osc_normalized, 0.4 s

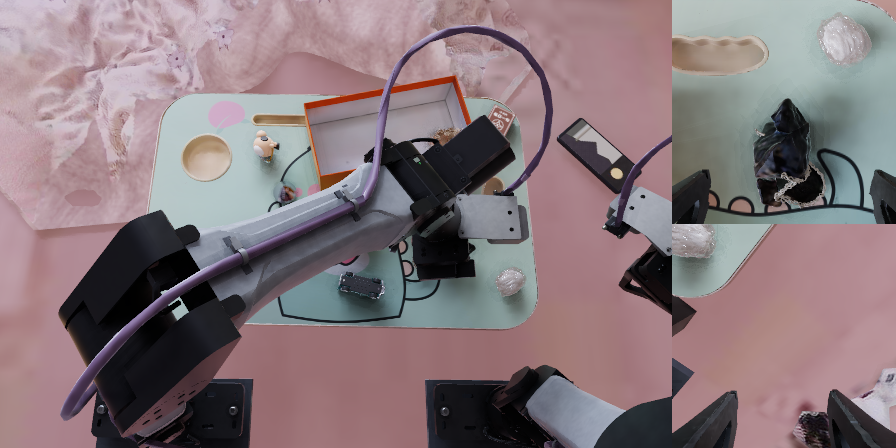R 172 -375 136, 6 4 -100, 68 -74 1, 46. L 226 -153 99, 2 -42 -91, -100 -1 -2, 82. Camera 48 4 714, 30 0 -95, 1 -100 0

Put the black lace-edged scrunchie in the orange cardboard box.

[0.009, -0.007, -0.002, -0.009, -0.010, 0.007, -0.05, 0.000, 0.001, -0.008, 0.000, 0.000, 0.000, -0.83]
